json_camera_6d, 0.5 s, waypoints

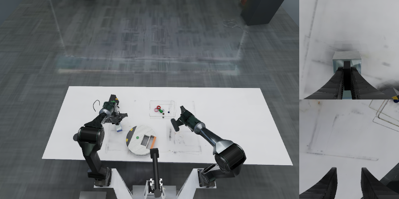R 240 123 993, 25 13 96, -39 -89 22, 30. L -222 160 1075, 2 54 84, 95 -28 15, 8. Camera 1059, -2 -53 -85
{"right": {"position": [0.240, 0.123, 0.993], "rotation": [-0.885, 0.432, 0.174, -0.392, -0.892, 0.225], "gripper": 0.030}, "left": {"position": [-0.222, 0.160, 1.075], "rotation": [-0.316, -0.792, 0.522, 0.949, -0.276, 0.154], "gripper": 0.008}}

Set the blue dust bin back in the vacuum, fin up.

{"right": {"position": [0.240, 0.122, 0.993], "rotation": [-0.885, 0.432, 0.174, -0.392, -0.892, 0.224], "gripper": 0.030}, "left": {"position": [-0.223, 0.152, 1.069], "rotation": [-0.319, -0.800, 0.509, 0.947, -0.280, 0.154], "gripper": 0.000}}
